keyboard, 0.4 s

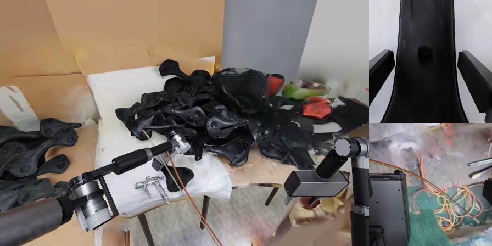R 418 631 319, -1 100 1, 100 1 0, 82. L -115 766 583, -24 95 19, 61 0 79, 49. Base. Camera 864, 0 63 78, 100 0 0

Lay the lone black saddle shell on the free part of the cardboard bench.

L> a1 r42 s3 e1 x44
